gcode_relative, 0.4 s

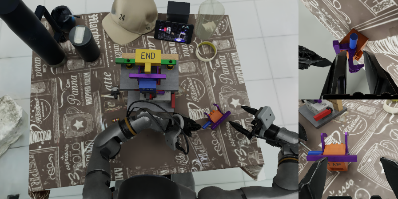R 268 -287 92, 56 67 -49, 72 -68 -11, 69. L 239 -149 65, 5 -79 -61, 57 52 -63, 20. Camera 103 1 873, 27 2 -96, 1 -100 -2

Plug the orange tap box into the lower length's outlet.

T1 G91 G1 X-67.2 Y-4.1 Z-20.1 A-0.5 B-2.9 C-2.2 S69.9
T2 G91 G1 X0.0 Y0.0 Z0.0 A0.0 B0.0 C0.0 S19.9
